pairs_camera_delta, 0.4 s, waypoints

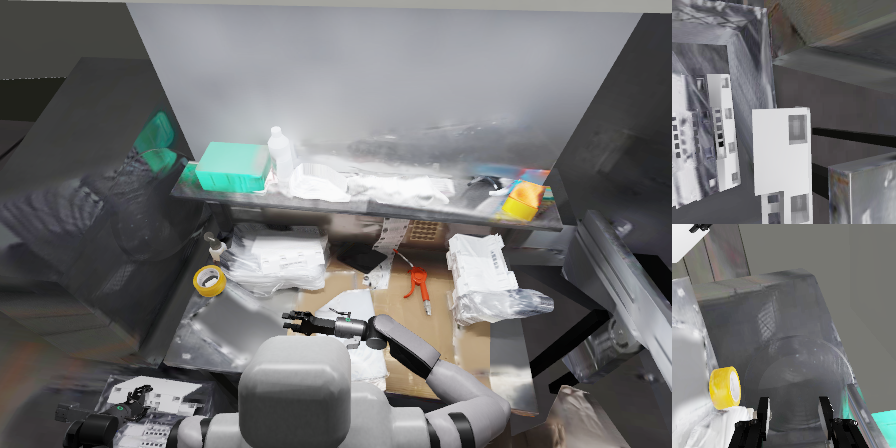R -138 278 1023, -99 -12 11, 2 -76 -65, 40. L -564 522 1065, -2 18 98, 11 -98 18, 42. Camera 1542, -3 -63 -78

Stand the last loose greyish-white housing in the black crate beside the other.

R: rotation rx=+0.0 ry=+0.1 rz=+0.0 grip=-1 | L: position x=-61 y=+29 z=+74 rotation rx=-15.1 ry=-3.3 rz=-3.0 grip=-42
